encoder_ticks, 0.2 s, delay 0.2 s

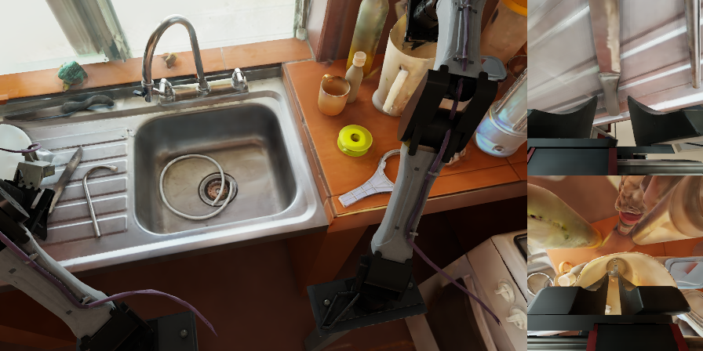R joints -27 131 141 -63 -7 -9, 493 -461 374, 60 -17 -78, -27 -96 0, 18. L joints 38 119 82 -51 7 62, 285 467 166, 9 -7 -99, -41 -91 3, 61. Camera -116 13 907, 51 -11 -85, -20 -98 0
1746,3535,3657,1335,1973,1951,18,2479,3405,2980,1467,2123,2751,61

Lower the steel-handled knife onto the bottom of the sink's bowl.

1745,3535,3657,1335,1971,1949,34,2483,3397,2980,1480,2152,2749,20
